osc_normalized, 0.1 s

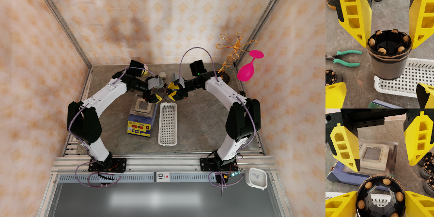R 343 -41 211, -2 88 -48, 100 1 -3, 49. L 348 21 202, 10 -78 -62, -99 -7 -7, 77. Camera -115 3 852, 49 0 -87, 0 -100 0

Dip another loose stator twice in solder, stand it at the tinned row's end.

[0.000, 0.000, 0.000, 0.000, 0.000, 0.000, 0.88, 0.000, -0.054, -0.025, 0.005, 0.019, -0.021, -0.68]
